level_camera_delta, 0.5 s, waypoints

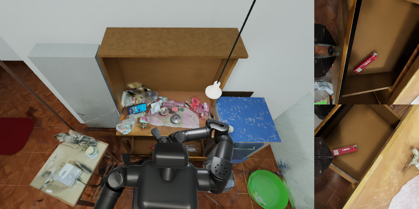R -7 1211 400, -21 95 22, 82 5 57, 0. L -105 1302 321, 52 71 48, 82 -58 -3, 20. Camera 1230, -1 84 54, 100 2 0

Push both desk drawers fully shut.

R624512418510559531500 L500500500500500500486
